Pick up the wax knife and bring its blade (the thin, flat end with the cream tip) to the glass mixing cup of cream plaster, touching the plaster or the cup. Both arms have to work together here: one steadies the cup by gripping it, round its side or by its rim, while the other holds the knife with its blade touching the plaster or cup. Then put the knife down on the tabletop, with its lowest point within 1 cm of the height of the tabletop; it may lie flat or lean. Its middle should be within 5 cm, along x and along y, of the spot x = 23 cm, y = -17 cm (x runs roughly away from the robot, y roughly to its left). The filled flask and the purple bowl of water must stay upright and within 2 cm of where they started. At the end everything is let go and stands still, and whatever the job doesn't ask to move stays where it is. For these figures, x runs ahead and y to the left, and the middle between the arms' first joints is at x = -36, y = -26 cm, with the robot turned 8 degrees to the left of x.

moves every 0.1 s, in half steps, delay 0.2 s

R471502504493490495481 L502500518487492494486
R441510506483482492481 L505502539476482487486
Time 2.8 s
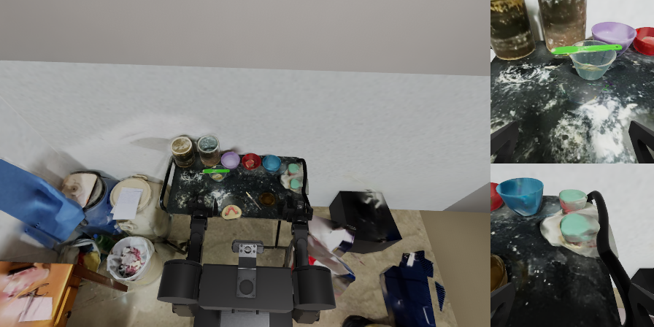C558 R568808389507538592600497494099e572804269 L452806395505536593600502494099e435805277

R423502514481476489470 L514484562478478483478
R427496517483476490482 L518488563476478483486
R431498515485476488471 L511500556472478484478
R432504513483476488482 L511506554472480482486e530488593
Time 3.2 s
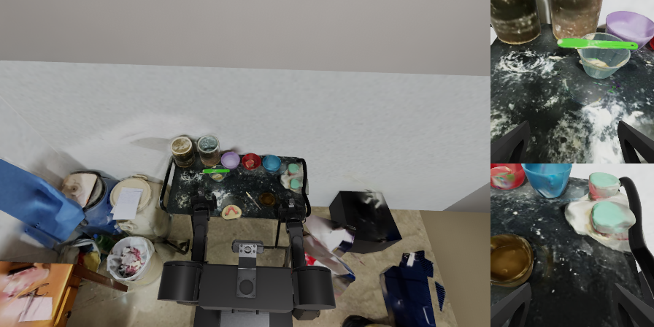C558 R556811389497550587599492508065e572804273 L452806401497551586600495506074e441805287

R434508513481478487470 L514502558474480482478e521480598
R436512514481478487482 L517504557472482486486
R432520513480476487487 L517504557470482486481
R430524513480476487500 L525506556470482482490
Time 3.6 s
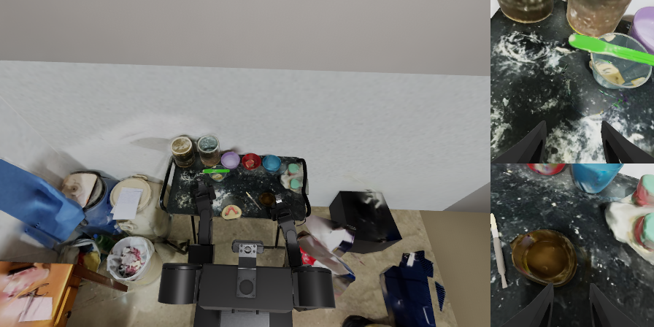C558 R542811391488560579596485526025e572804282 L451806410490569572596487525045e447803304

R430522513479478489500 L519508557470480484494e515456597
R432522513479480489500 L515512552472480484500e504454591
R446516509486486496500 L513508536483492494500
R455518508488488496500 L506512527482492496500
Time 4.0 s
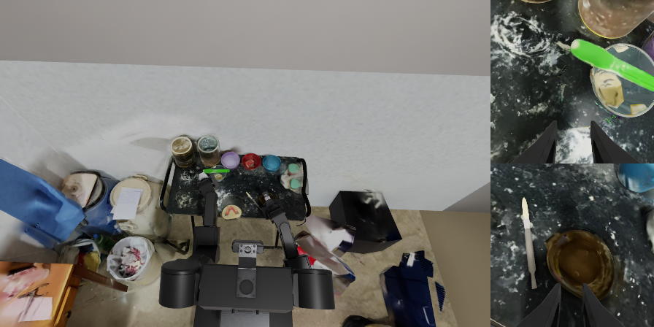C558 R530815393483572567588480543018e572803292 L453807420489583555589483543029e452796322

R463524503487490494500 L503514523481490493500
R457522506486488496500 L508510531483490494500e495464552
R461514507490490499500 L506498529489490492500e492466547
R475510505494494501500 L506504517492498499500
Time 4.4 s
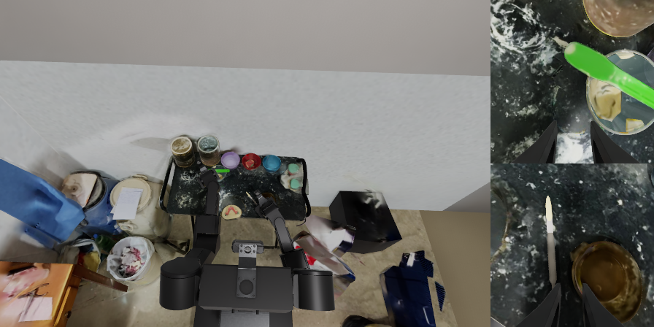C558 R523818394482578560583479552018e569802298 L454809425490589544584484551029e452791332

R486516502 L498510512490496499500
R490518501 L500512512488494496500
R494522499 L502506518488494496500
R494522499 L502506516491494495500e492472531
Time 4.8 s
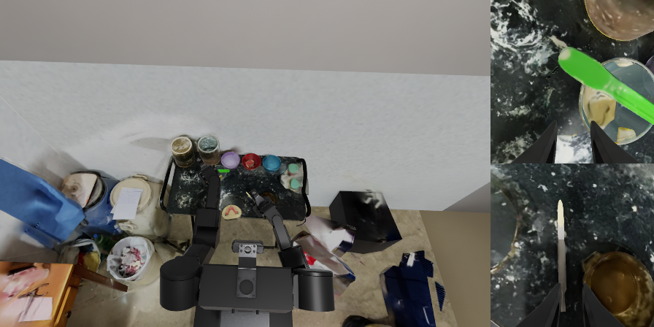C558 R520820395480579557581480555018e568802301 L455810428491592537582485556029e452786337

R496524497 L504510513489494494500e490472531
R496526497 L496512514488494500500
R499520496 L496504512494496499500
R499516494 L501498508
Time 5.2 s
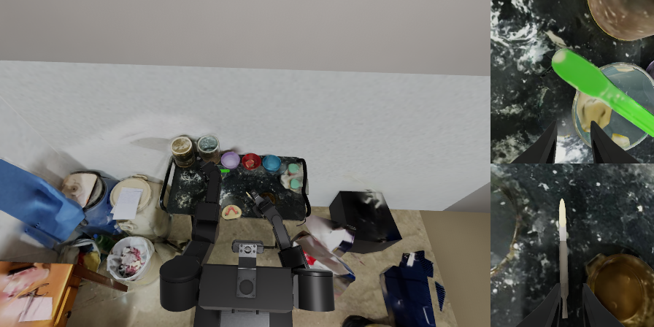C558 R520822395479579558581481556018e568802301 L456812430494595530578486560029e451782342

R499512496
R499512496
R499512496
R499508496
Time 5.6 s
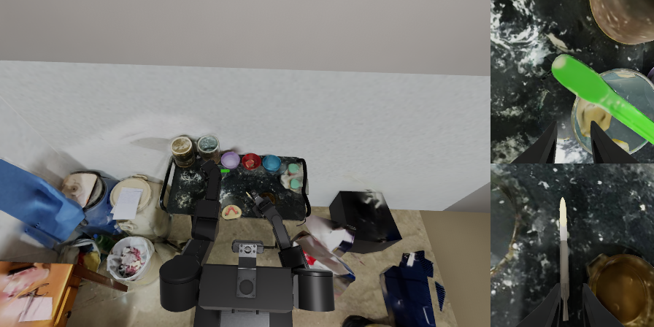C558 R520823396479579557581481556018e568802301 L455812431493596529578487561029e451780344

R498504498
hold
hold
hold
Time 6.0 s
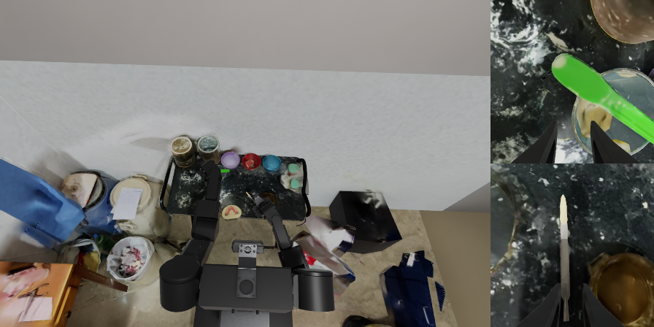C558 R520824395479580557581481556018e568801301 L455812431493596528578487561029e451780344

hold
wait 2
R494504499 L502508500
R492508499500502500500 L502516502
R492514499 L502522500
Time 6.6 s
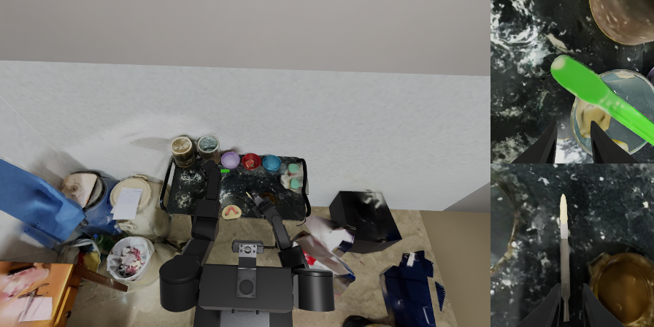C558 R520824395479580556581482556018e568802301 L455812432493595529578487562029e451780344

R494516497 L504522499
R499518496 L506520499
R503518496 L508522499e492496503
R501514494 L510516497e492496503
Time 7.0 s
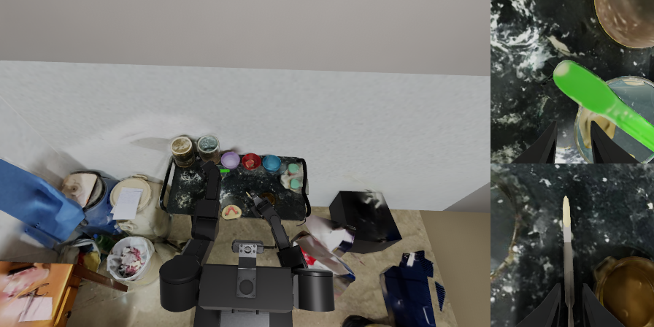C558 R519825396480580557581481555018e567802301 L454815432493595529577487562029e451780344

R501510494 L498506498497502506500
R501508494498502500494 L486500500
R501508494498502500494 L486500500
R499508494498500500491 L488498500501500504494
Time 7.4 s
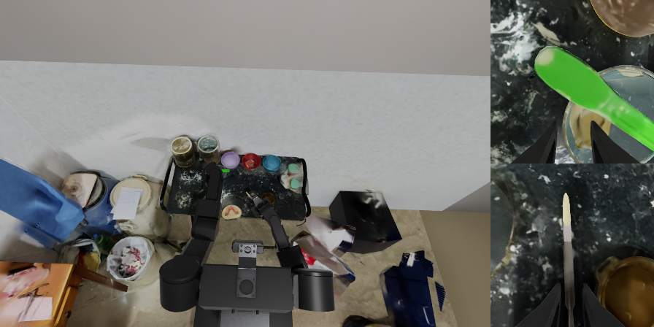C558 R519826396480580557581481555017e567802301 L458818432496596528578485561029e451780345

R501508494498500500492 L490498501501500504494
R503506496498500500494 L492500501500500502488
R503506496498500500495 L496500499500500502488
R503506496498500500495 L498500500500500502489
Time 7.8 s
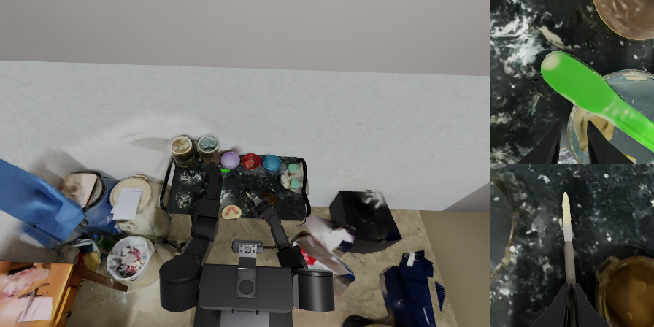C558 R518827396480580557582481555005e567802301 L457818432495596528578486562022e450780345

R501506496498500500495 L500500500500500500492
R501506496498500500504 L500500500500500500494
R501506496
R503506496
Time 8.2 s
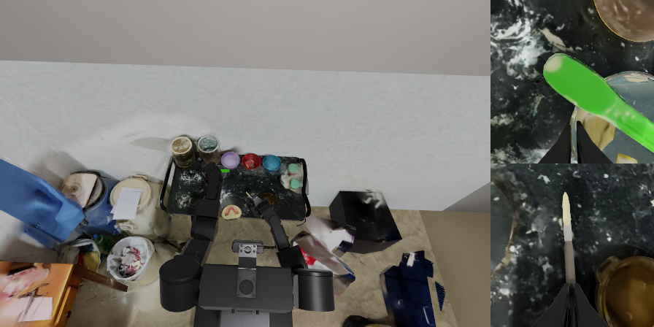C558 R518827396480580557582481555005e567802301 L456818432494596528578487562004e450780345

R501506496
R501478496 L500498500500500500504
R501454496
R500454502504500503504
R496440512503498506500
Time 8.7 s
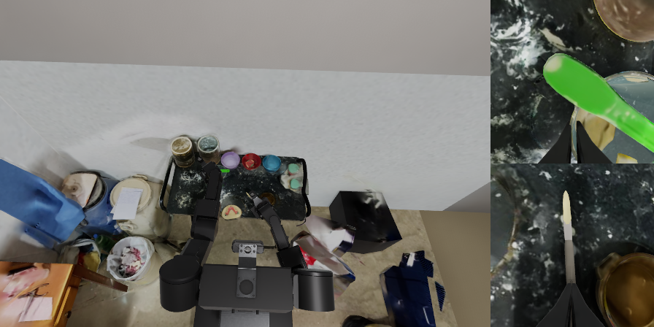C558 R519826395482582555581481555000e567802301 L456818432494596528578487562004e450780345

R499438510497496508500e514488532 Le485496504
R499430520499496508500e515486538 Le483494504
R504426529506496503500 L494498501
R507438525506496503500
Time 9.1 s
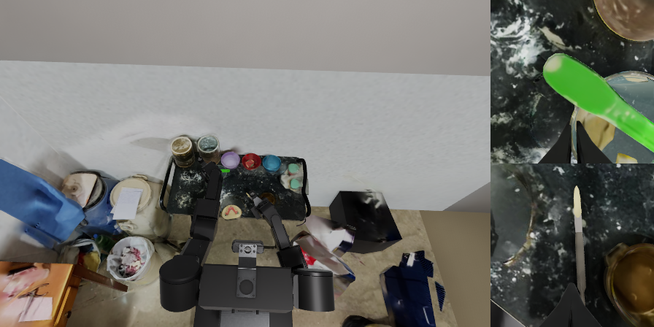C558 R517822392478585548581489558000e567801302 L456818432494596528578487562004e449779345

R506452517503496504500 L504502499
R510454519 L506502499
R511452522506500503500
R510452519504498503500e522484529 Le485494504
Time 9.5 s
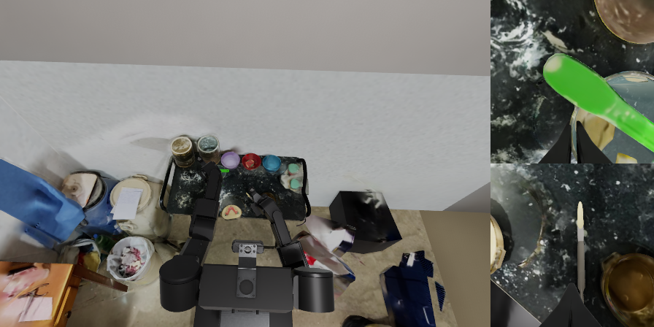C558 R516817392475586544579492561000e567800306 L456817432493596528578488562004e448779345

R509450521e526482532 Le485494504
R513458520508498499500 L494498501
R508466515508498501500 L496500499
R508472513506498499500
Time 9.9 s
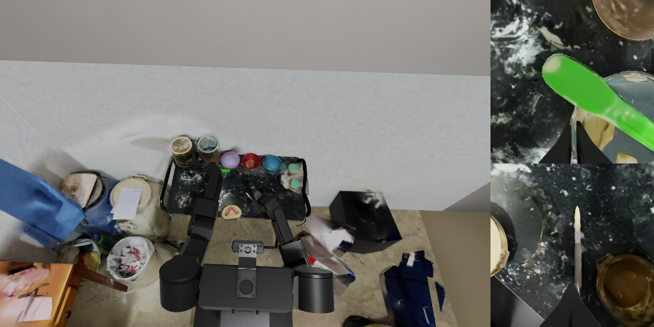C558 R517813393473586543579494561000e568799309 L457817432494596528578487561004e446778346

R508472515506500499500
R508472517508500499500
R506478513506500501500
R505490505
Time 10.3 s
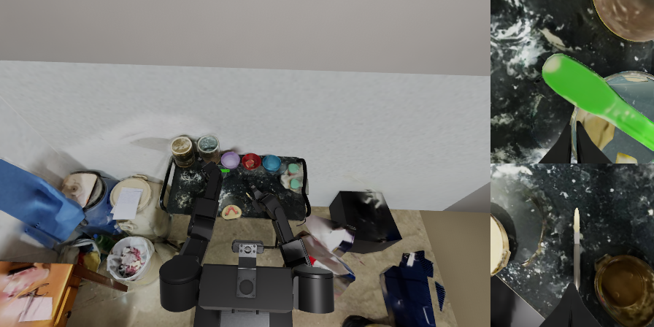C558 R517811394473586543579494561000e569798310 L456817432493596528578487562004e446778346

R502496502
R502496502
R502496502
hold
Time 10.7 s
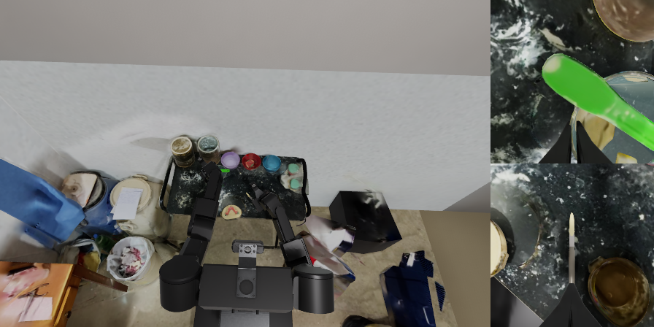C558 R518810395473586544579493561000e570798311 L456817432493596528578487561004e446778346

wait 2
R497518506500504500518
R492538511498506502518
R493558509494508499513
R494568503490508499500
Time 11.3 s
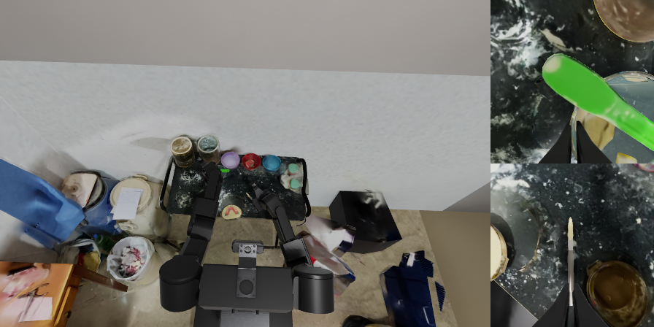C558 R518809396472584546579493560010e570798311 L456817432493596528578487562004e446778346

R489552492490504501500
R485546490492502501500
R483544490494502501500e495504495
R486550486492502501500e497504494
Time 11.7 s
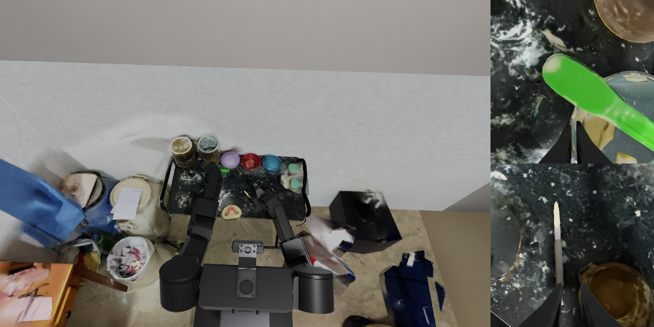C558 R519816399475585547582493556016e570798311 L456817432493596528578487562004e446778346

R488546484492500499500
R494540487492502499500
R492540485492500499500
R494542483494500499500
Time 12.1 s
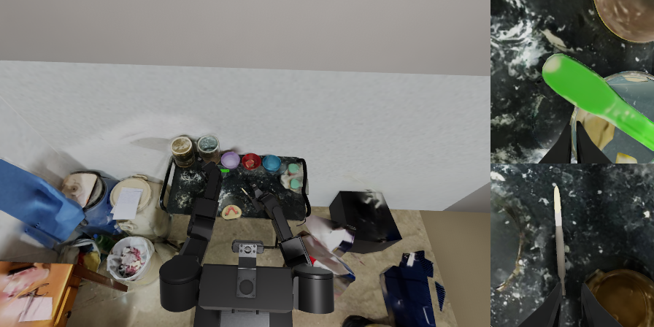C558 R518820399475585547583494555016e570798311 L456817432493596528578487562004e446778346

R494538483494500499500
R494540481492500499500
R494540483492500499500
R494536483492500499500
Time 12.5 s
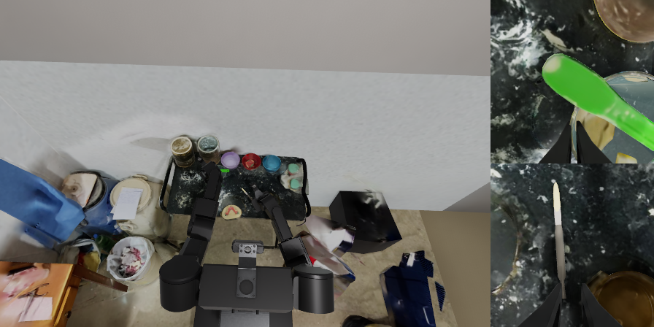C558 R518822400474584547583495555016e570798311 L456817432493596528578487562004e446778346

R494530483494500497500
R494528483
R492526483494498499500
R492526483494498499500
